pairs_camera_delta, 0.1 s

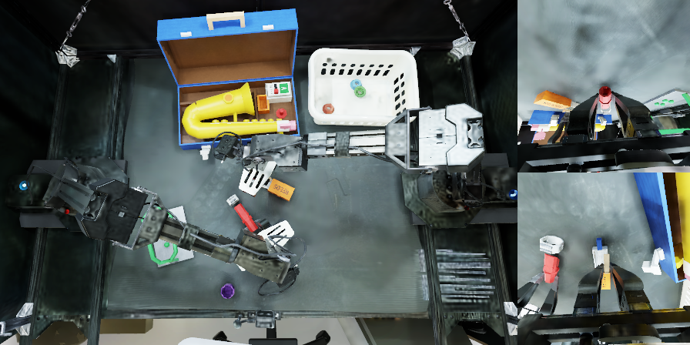R 15 9 845, 4 25 97, 46 -87 20, 10. L -17 142 825, -25 -17 95, -81 57 -11, 22. Camera 860, -2 -22 -98

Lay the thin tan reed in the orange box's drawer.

R: position x=-5 y=+9 z=-2 rotation rx=+2.1 ry=-1.4 rz=-1.4 grip=-7 | L: position x=+0 y=+0 z=+0 rotation rx=+0.1 ry=-0.1 rz=+0.1 grip=-22
